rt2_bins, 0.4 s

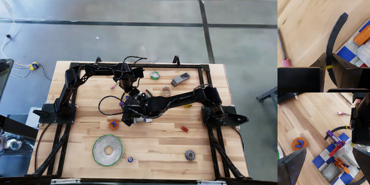R -9 50 173, 39 48 -78, 81 -58 5, 79. L 155 84 48, 1 0 -100, -71 -71 -1, 9. Camera -314 6 1024, 42 0 -91, 1 -100 1

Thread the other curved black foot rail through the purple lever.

0 128 128 128 128 128 128 0 123 132 128 128 128 142 255
